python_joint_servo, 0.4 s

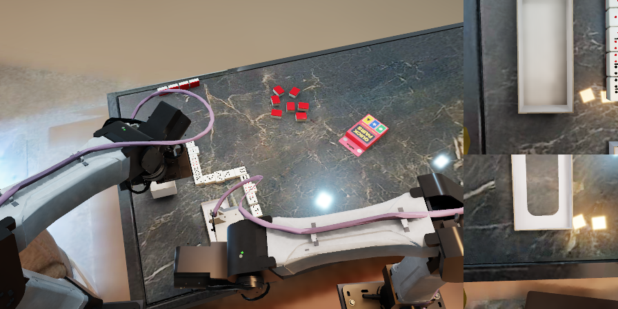R joints 86 99 74 -60 20 75, 76 15 105, 34 6 -94, 19 -98 1, 94. L joints -36 84 61 -49 -18 -44, 280 167 120, 41 8 -91, 19 -98 0, 94. Camera -124 33 792, 54 -4 -84, -8 -100 0
right.servo_j([1.507, 1.730, 1.299, -1.056, 0.344, 1.303])
right.gripper.move(0.094)
left.servo_j([-0.629, 1.467, 1.057, -0.856, -0.312, -0.773])
left.gripper.move(0.094)

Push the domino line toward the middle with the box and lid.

finish()
